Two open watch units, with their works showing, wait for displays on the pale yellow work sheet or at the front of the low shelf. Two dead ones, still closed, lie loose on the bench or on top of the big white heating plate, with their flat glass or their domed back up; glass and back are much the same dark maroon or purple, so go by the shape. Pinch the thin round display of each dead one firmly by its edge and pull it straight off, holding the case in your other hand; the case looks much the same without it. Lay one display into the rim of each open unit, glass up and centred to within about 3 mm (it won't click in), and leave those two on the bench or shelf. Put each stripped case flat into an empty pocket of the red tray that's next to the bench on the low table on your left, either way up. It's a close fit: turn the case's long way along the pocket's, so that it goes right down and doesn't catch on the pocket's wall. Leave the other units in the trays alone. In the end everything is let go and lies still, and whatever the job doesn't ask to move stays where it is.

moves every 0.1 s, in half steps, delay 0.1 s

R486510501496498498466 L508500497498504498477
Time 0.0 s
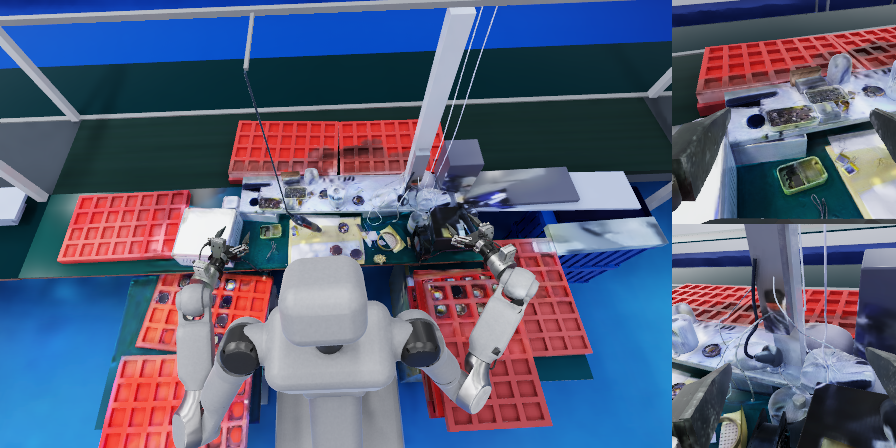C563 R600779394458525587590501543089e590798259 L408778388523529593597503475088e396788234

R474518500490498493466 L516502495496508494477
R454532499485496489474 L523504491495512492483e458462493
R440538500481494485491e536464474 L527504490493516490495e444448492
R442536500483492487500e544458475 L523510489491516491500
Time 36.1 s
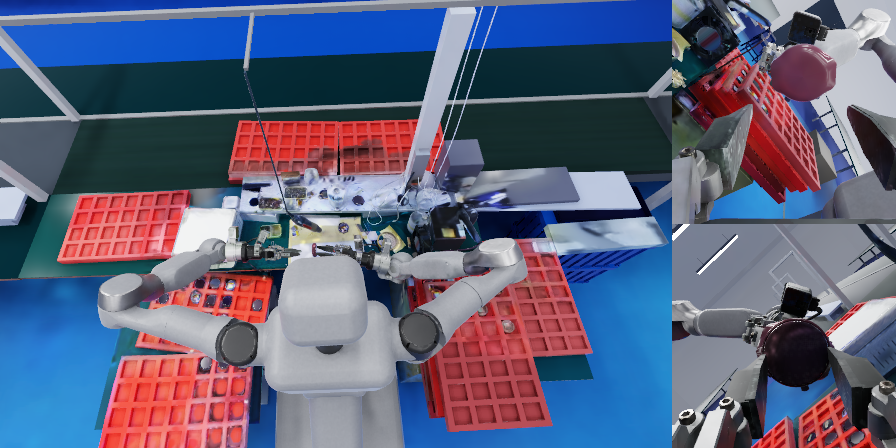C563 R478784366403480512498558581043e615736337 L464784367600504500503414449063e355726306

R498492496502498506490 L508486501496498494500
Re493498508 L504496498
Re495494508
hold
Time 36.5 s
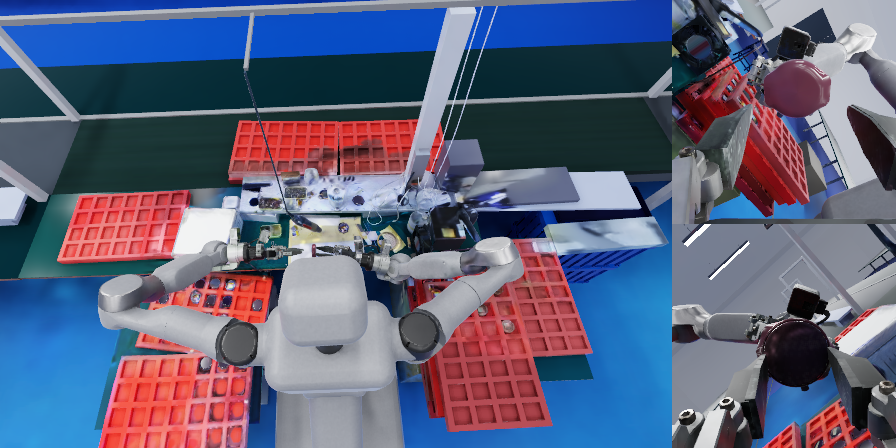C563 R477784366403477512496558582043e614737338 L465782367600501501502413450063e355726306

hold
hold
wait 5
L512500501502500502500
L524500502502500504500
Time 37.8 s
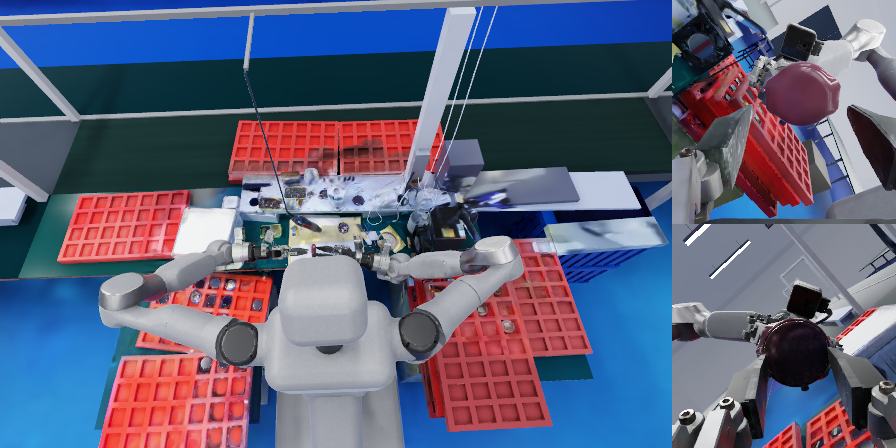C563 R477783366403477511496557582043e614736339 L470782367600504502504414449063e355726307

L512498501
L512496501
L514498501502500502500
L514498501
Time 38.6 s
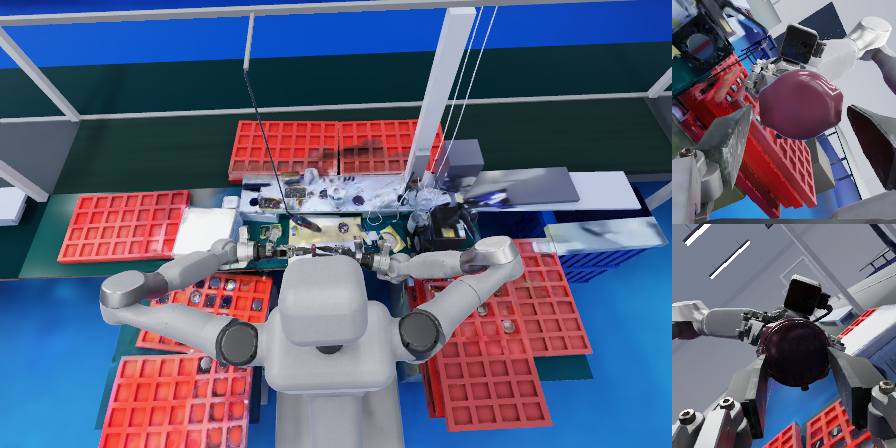C563 R477783366403477511496557582043e614736339 L474782368600506502506414449055e355725309

L500498500500500500475
L500498500500500500480
L500498500500500500480
L500498500500500500480
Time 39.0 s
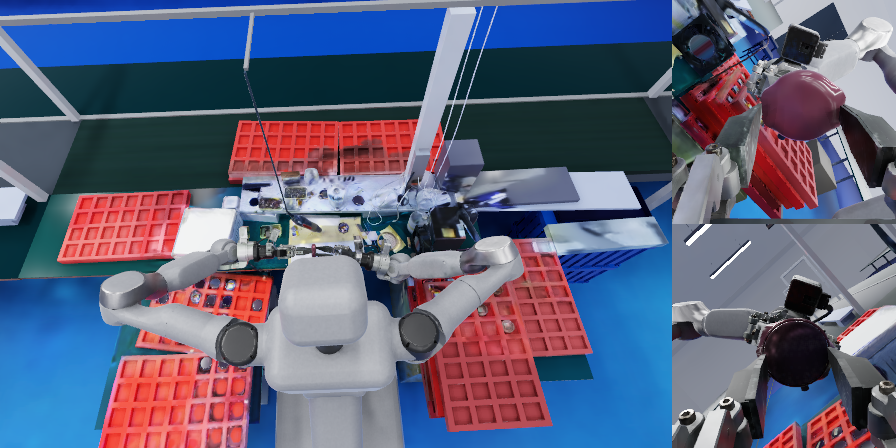C563 R477783366403477511496557582043e614736338 L474782368600506502506415449051e355725308

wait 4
L498500500
R502502500 L496500500
R512502501 L486500499
R522502501 L478500499
R535512512500502494490 L462510502504502504490
R539514517501502490490e515472483 L452526497505506510490
R534518526501502482490e515464483 L446542498511508517490
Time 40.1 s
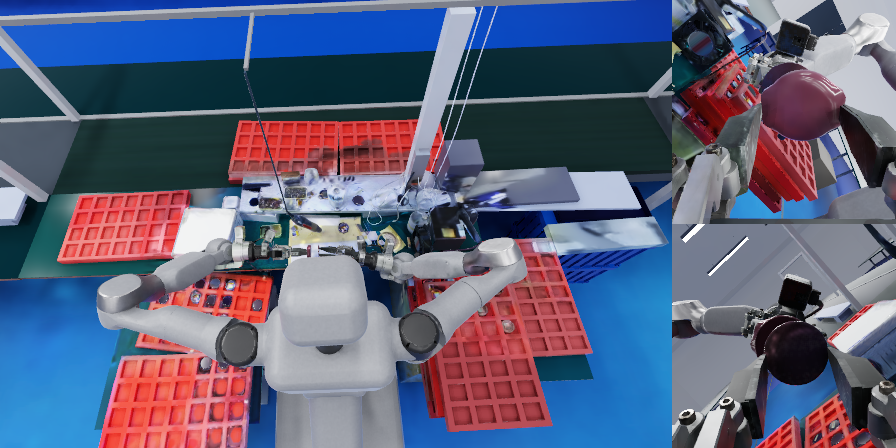C563 R482785367402481511498558581043e616734336 L467783366600508499506416446051e354725306

R528524530502502476490 L446554496515512523490
R519512523503502484490 L462540500509508517490
R517512523501502484490 L464540500509508517490
R518524527499502478490 L454554491513514521490
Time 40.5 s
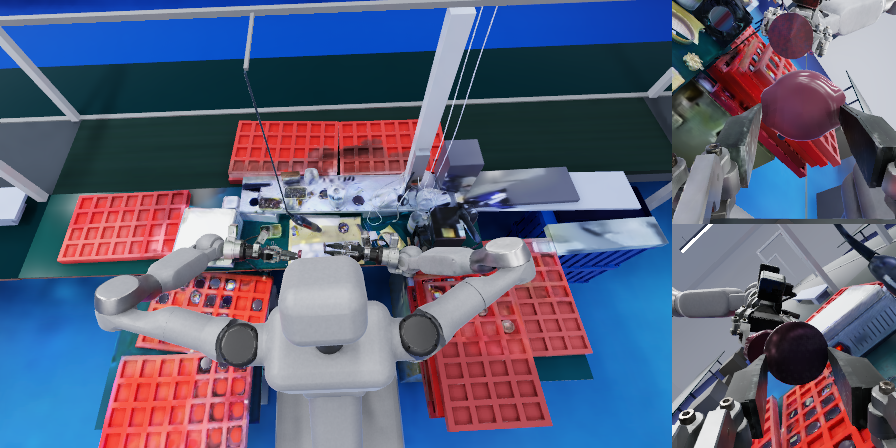C563 R486791371401496511507558581043e618728334 L459791364597521492512422438051e354724305

R516514525503502484490 L462544498509510517490
R514514525503502482490 L462544498511510519490
R518526529500502476490 L454554491515516523490
R515512523501500482490 L462542498511510517490
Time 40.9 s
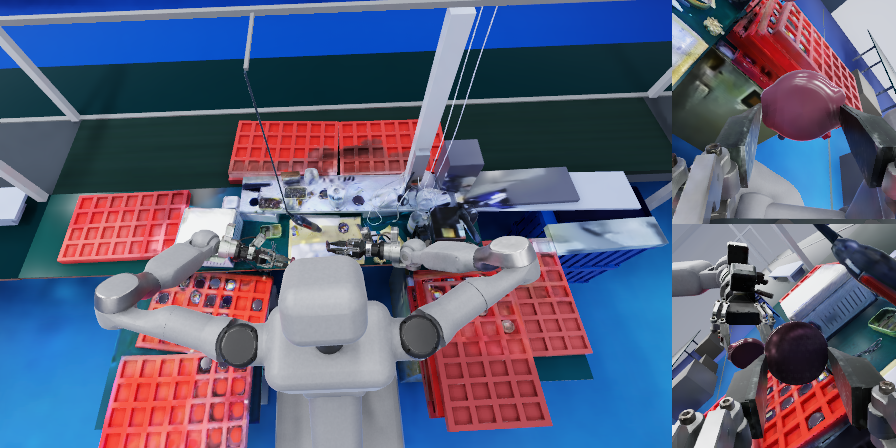C563 R489797376401512512517557581043e618724333 L451801362592536484515431430051e355723306

R514514525503500482490 L462544498509510517490
R518524529502502476490 L452554491513514523490
R514516525501502482490 L462542496511510517490
R511514523501500482490 L464540496511510517490
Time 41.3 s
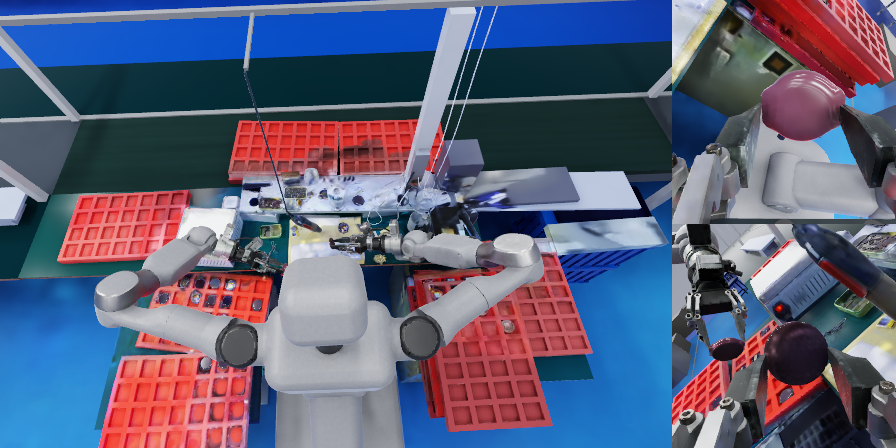C563 R492801382404526513526553581043e618720332 L444809360586548480517438423051e355722306

R512526525502500476490 L452554491513514523490
R507514522503500482490 L462542496511510517490
R507516520501500482490 L462542496511510517490
R512526525500500476490 L452554491515514523490
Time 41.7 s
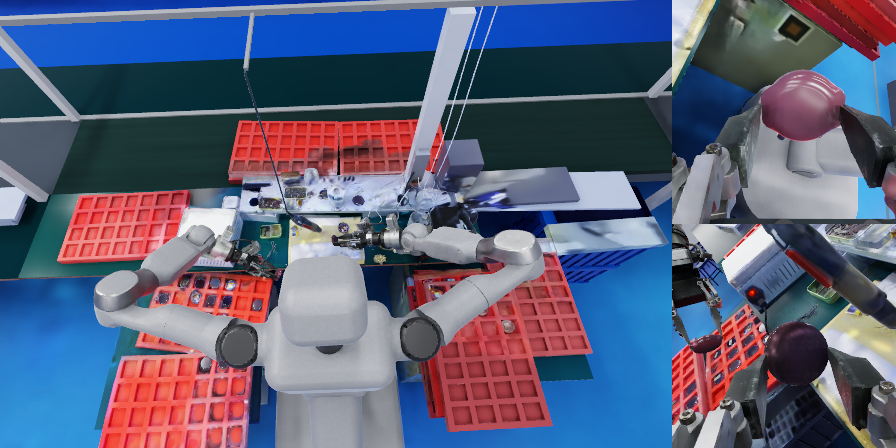C563 R495807386410541514535549580043e617716334 L435818358576561477516448416051e355721306

R509516521501498482490 L464540494511510517490
R507516522501498482490 L466540492511512517490
R512528527502500476490 L455552489513516521490
R507516522501500480490 L466540492509512515490
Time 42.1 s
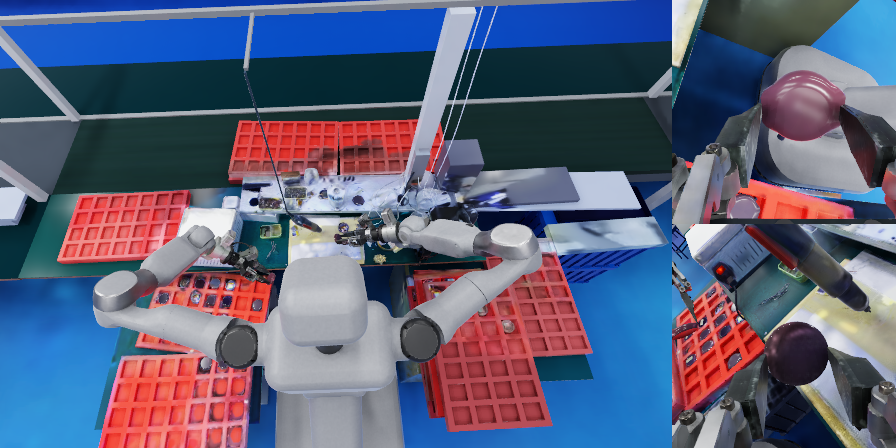C563 R498812392418555515543542580042e614712337 L427827357564573476514458410051e355720306

R507516520501498480490 L466540492511510517490
R510524527502500476490 L455552489515514523490
R507518522501500482490 L467540488509512517490
R507518520499498482490 L469538490509512515490
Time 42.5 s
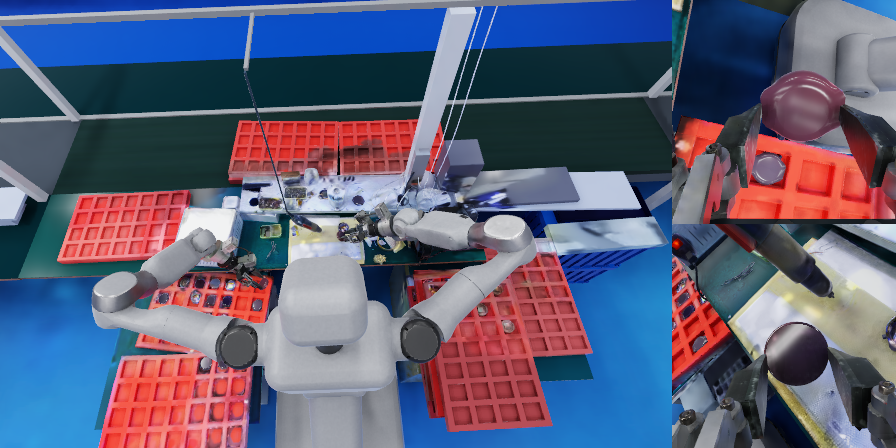C563 R500817396427567515549535580042e609708341 L420835355552582477511467406051e355720305

R512526527500500476490 L456550491515516521490
R507516522501500482490e477492521 L467540488511512517490
R505518520501500482490e476494523 L467540486509510515490
R508526527499500478490 L455550489515514521490
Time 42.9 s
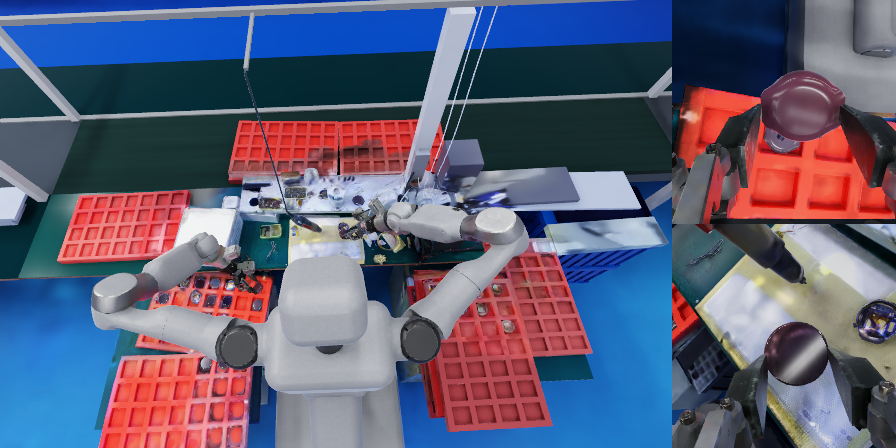C563 R504822401439578516555527579042e604706346 L412844353539590481505477403051e354720304

R501518520499498482490 L467540488511512517490
R505518522501498482490 L471538486509512515490
R508524527500500476490 L455550489513514521490
R505518522499500482490 L465542484509510517490
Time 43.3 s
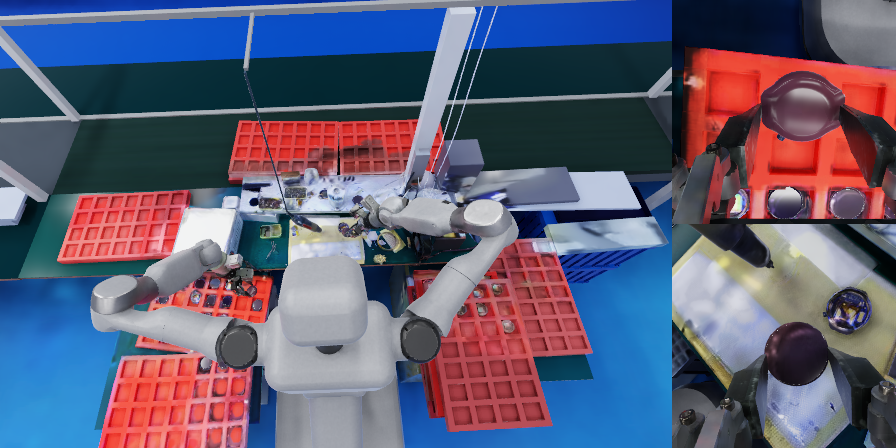C563 R507828406453587515559518579042e596704352 L403853352524596487497488401051e354721303

R501518520501498484490 L469542482509512517490
R509524523499500480490e438478532 L461546485511514519490
R503522518499500482490e434472530 L467542480507512514490
R507516518501498484490 L473534486507510512490
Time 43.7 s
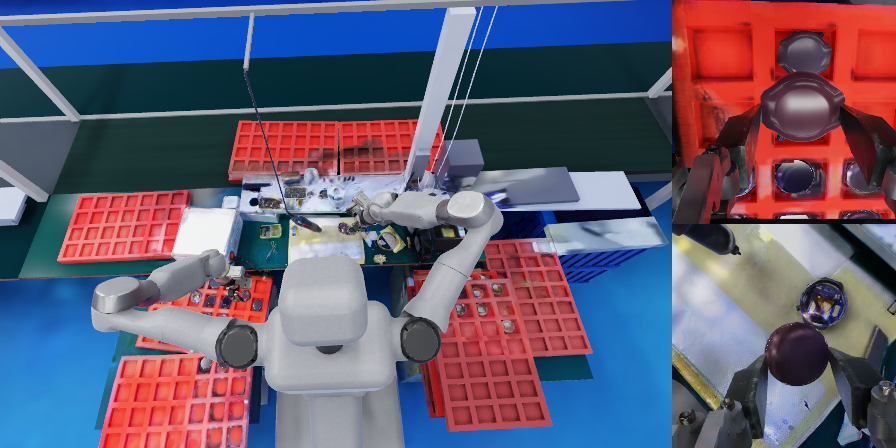C563 R509832410464592515561511578042e587701357 L396861350512599493490494401051e354722304

R507514512501500486490 L475530490507508512490
R503512510501500490490 L479526489505508510490
R500510504499498492490e453480513 L483522491503506508490
R502508506498500494490e449474513 L486518493504504506490
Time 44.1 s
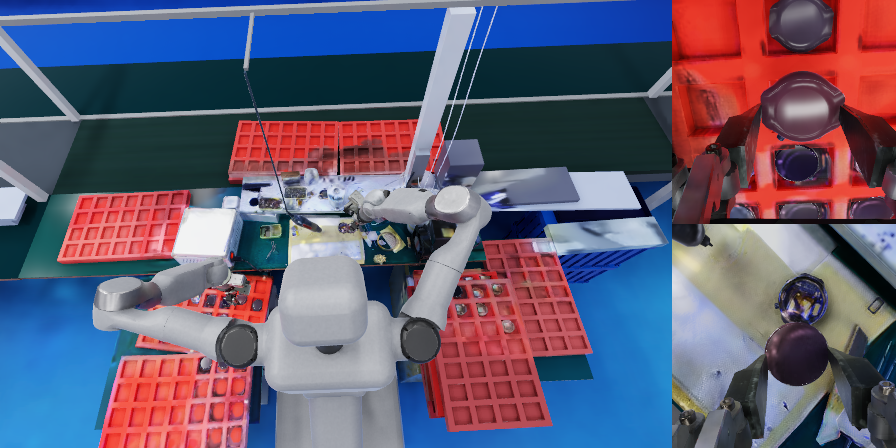C563 R510835413471595515562506578042e580699360 L392866349504600497485498401051e354722304

R502504506 L490514493504504506490
R502504506500500496490 L491512491502504504490
R500506504500500494490e468486506 L490512493502504504490
R500506504e461484508 L486514497504504506490
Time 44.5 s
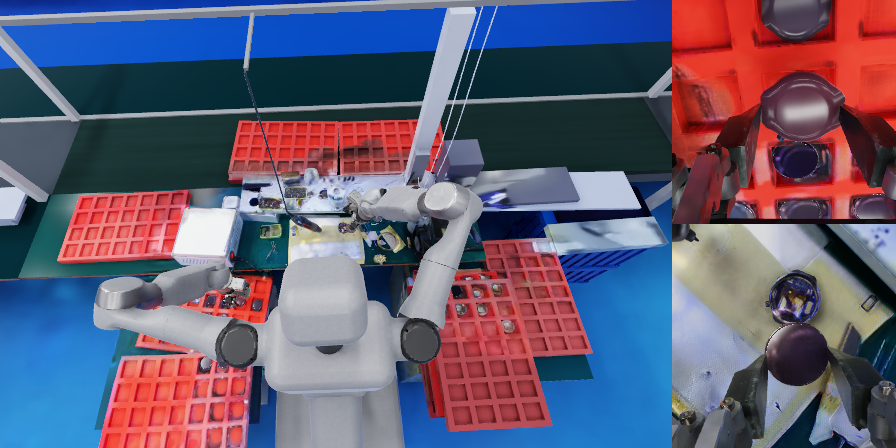C563 R511836414475596516563504578042e573696362 L390868348501600499483500401051e354723305

R502504504500498494490 L488514495504504506490
R502502504 L492510493
R496500502 L496506496
L498504500
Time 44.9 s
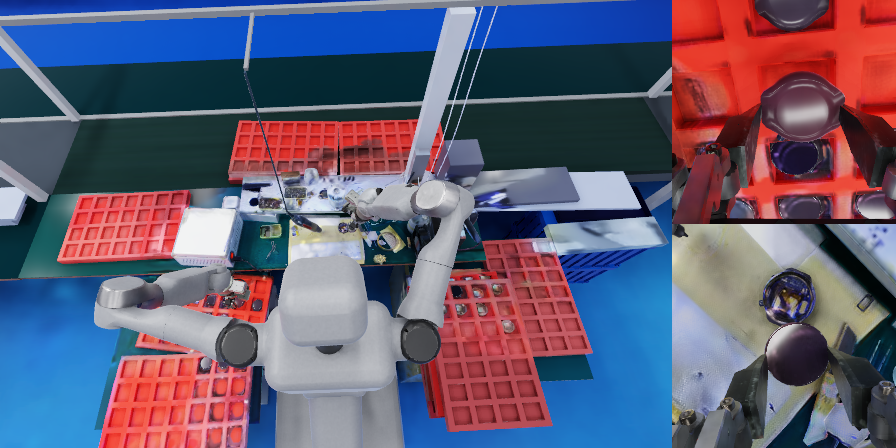C563 R511836415478596516562501578042e569695363 L389869347498600501481501402051e355723305

R496500496 L498504500
R496500496 L496502500
R496500496 L496502500
L496502500
hold
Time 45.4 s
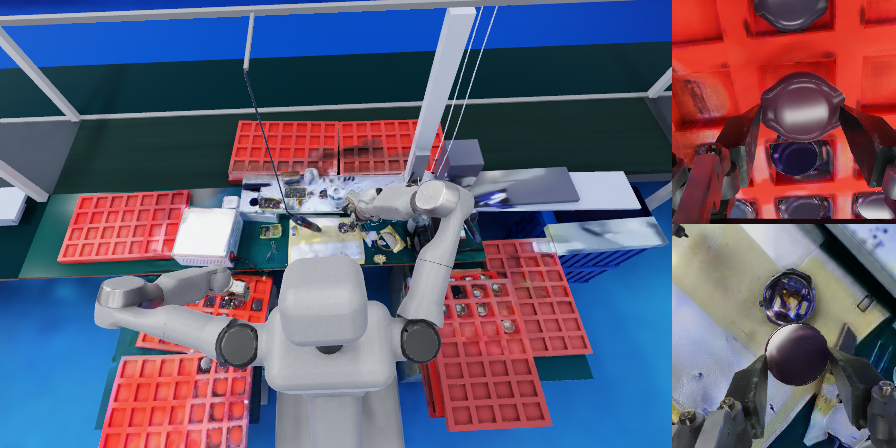C563 R511837415478596516562502578042e569695363 L389869347498600501481501402051e355723306

hold
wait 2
R491508507 L500510500
R485516513500500498490 L500520500498502498490
R475526520500500496490 L500522502
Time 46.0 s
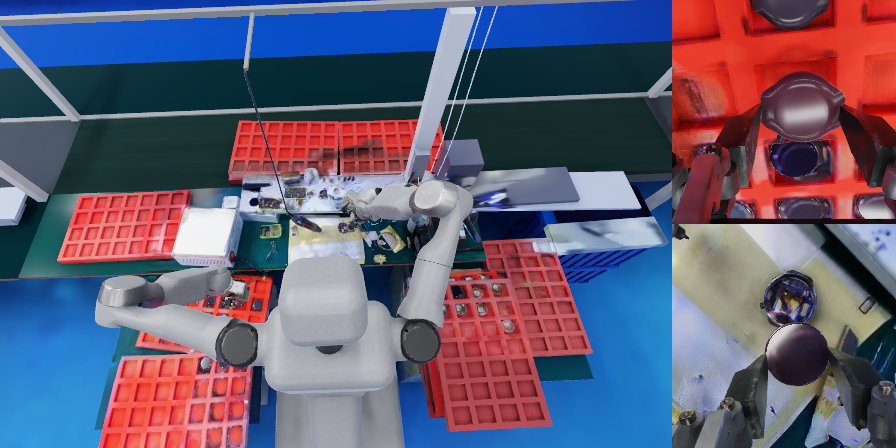C563 R510838416478596516562502578042e567696364 L389872347499600500480500402051e355724307

R472528522500500494490 L498518504
R475526520 L502514502
R481518517 L502510502
R487518513500500498490 L502506502
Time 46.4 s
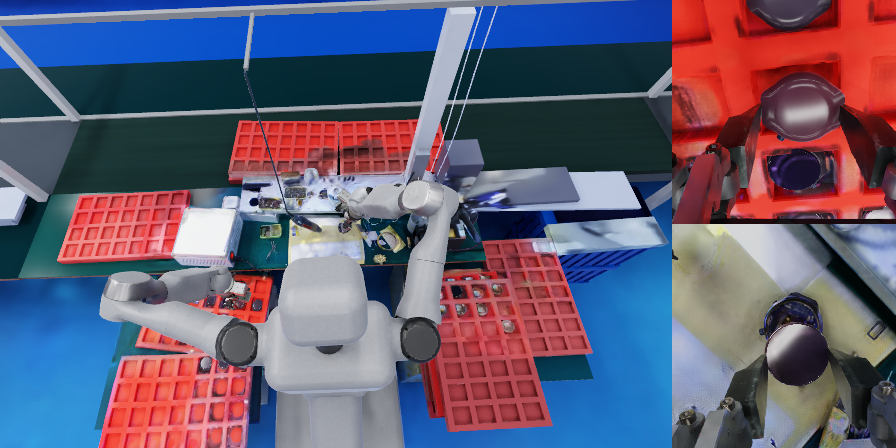C563 R505842420481597516562500578042e561700367 L389875347499600500480500402051e356725310

R487516509 L502506502
R490516505 L502506502
R492514505500500498490 L502504502
R492512505 L502504502
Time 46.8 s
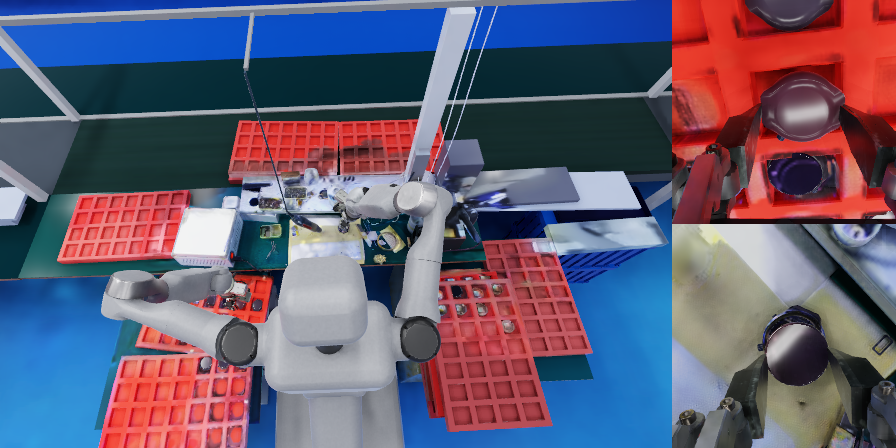C563 R504845421482597516562499578042e558703368 L388876347499600500480500402051e356726311

R492508505 L502502504
R496510504 L502504504
R498512502 L502506502
R498508500
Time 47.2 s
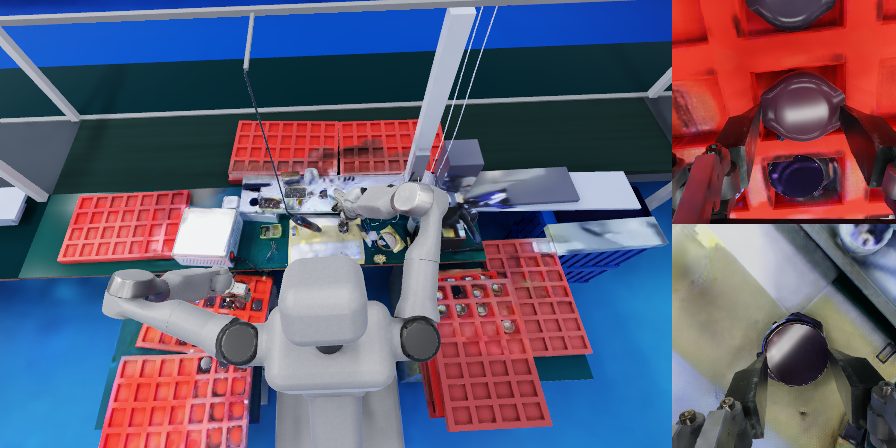C563 R503847422482597516562499578042e557705369 L388877347499600500480500402051e357726312

hold
L502498502
L502498502
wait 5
R500500500500500500514 L502500500500500498514
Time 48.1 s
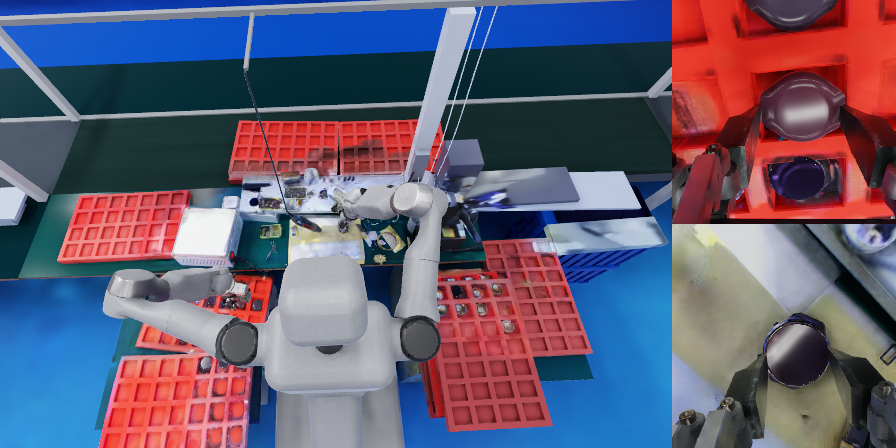C563 R503848422482597516562499578042e557705369 L388877348499600500480500402051e357726312

R500500500500500500511 L502500500500500498511
R500500500500500500508 L498500502500500500509
hold
hold
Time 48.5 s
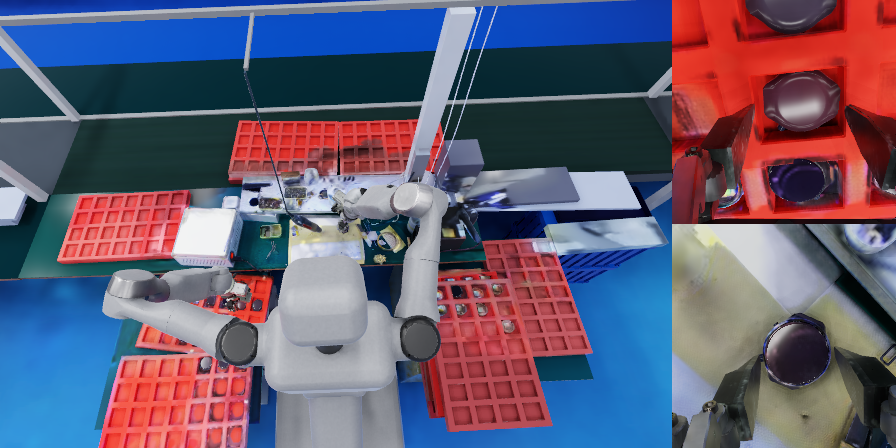C563 R503847422482597516562499578052e557705369 L389877347500600500480500402060e356726312

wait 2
R500492500 L500492500
R500484500 L500482500
R502460500 L502462498
R502440500 L502446496
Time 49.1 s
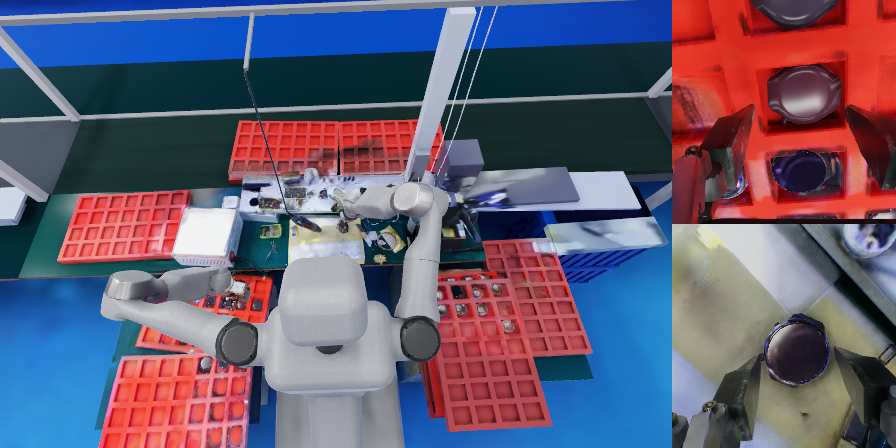C563 R502845421483597516561498579052e557702368 L388873348499600500480500402060e355724308

R504424500 L504432498
R508420501 L506426500
R508436501 L508440503
R506452500 L508458503
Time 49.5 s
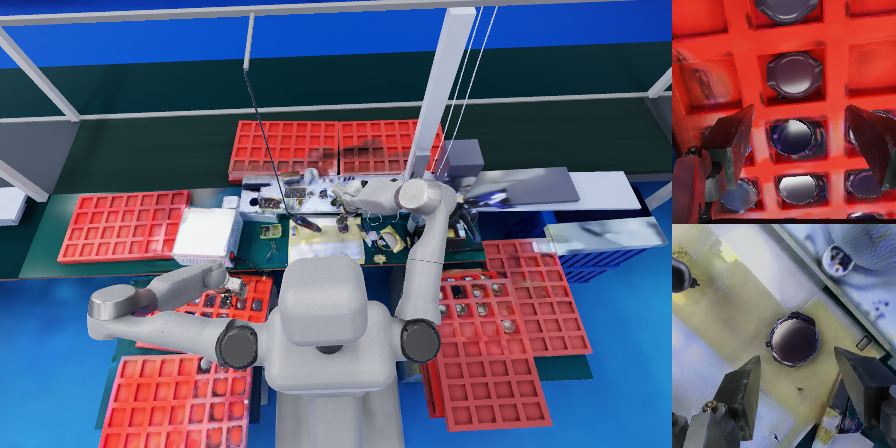C563 R503831421483597516561498579052e559694365 L388859348499600500480500402060e353722297

R506476496 L506480498
R504490498e498488494 L504494498
R504498498e496492498
R506498500 L502502496
